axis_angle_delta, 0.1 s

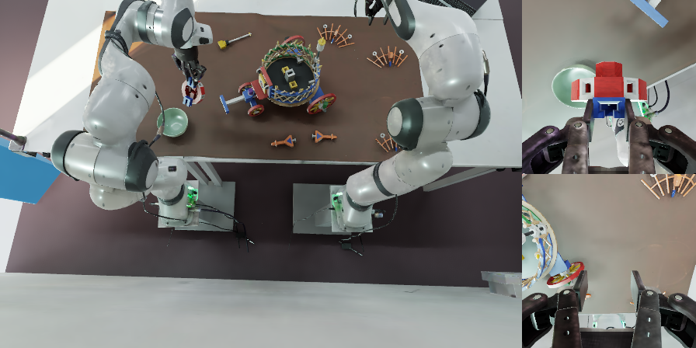R 543 -371 375, -2 -5 -100, 2 -100 5, 47. L 363 287 264, -21 9 -97, -53 -85 4, 31. Camera -219 11 1142, 25 1 -97, 3 -100 0

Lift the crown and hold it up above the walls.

right position: 0.0 0.0 0.0; gripper: 4.6
left position: -0.2 -4.3 1.8; rotation: -0.52 -0.84 0.13 8.1; gripper: 0.0
